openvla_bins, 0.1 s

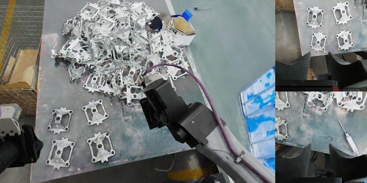R 61 82 588, -24 -9 97, 91 -37 19, 45. L -312 157 496, -6 -21 98, 100 -8 4, 46. Camera 763, 0 -44 -90

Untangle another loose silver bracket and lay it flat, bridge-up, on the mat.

134 125 127 129 127 128 134 128 128 128 128 128 128 135
